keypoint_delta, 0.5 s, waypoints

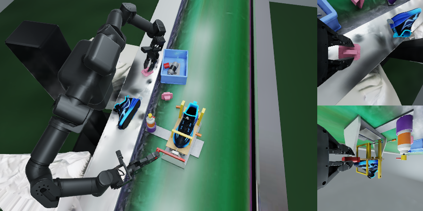R -15 1026 310, 87 0 50, -1 -100 0, 20. L -97 1139 1023, -38 87 -32, -64 0 77, 41. Camera 1197, -1 86 52, 100 1 0

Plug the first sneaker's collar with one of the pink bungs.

R500500500500480500500521500 L500502499525498468473499531
